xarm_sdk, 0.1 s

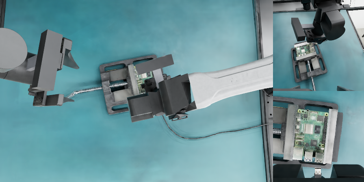R -67 -92 57, 31 8 -95, 30 -95 2, 11. L -38 129 231, -8 -75 -65, -99 10 0, 74. Camera -152 0 766, 18 -3 -98, 0 -100 3
right.set_servo_cartesian([-67.2, -92.2, 57.1, 178.8, -18.5, 17.8])
right.set_gripper_position(124)
left.set_servo_cartesian([-38.4, 128.7, 231.4, 179.9, -49.1, -95.9])
left.set_gripper_position(849)

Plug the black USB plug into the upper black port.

right.set_servo_cartesian([-65.4, -90.5, 70.2, 180.3, -18.9, 16.9])
right.set_gripper_position(0)
left.set_servo_cartesian([-38.4, 128.8, 231.2, 179.9, -49.1, -95.9])
